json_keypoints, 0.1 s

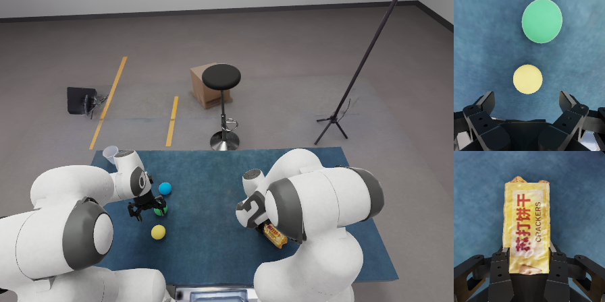R 278 -224 35, -28 -23 -93, -66 75 2, 41. L 309 275 124, -33 -9 -94, 26 -96 0, 85. Camera -90 -65 1069, 62 1 -79, -2 -100 -3
{"right": {"points": [311.7, -196.3, 146.9, 297.6, -246.7, 34.7, 257.4, -201.2, 35.7]}, "left": {"points": [348.6, 286.0, 236.3, 322.7, 224.4, 123.6, 294.9, 325.6, 123.6]}}

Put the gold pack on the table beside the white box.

{"right": {"points": [317.8, -196.8, 137.8, 292.1, -231.8, 25.5, 278.5, -216.1, 25.6]}, "left": {"points": [347.7, 285.9, 234.4, 321.9, 224.2, 121.8, 293.9, 325.4, 121.6]}}
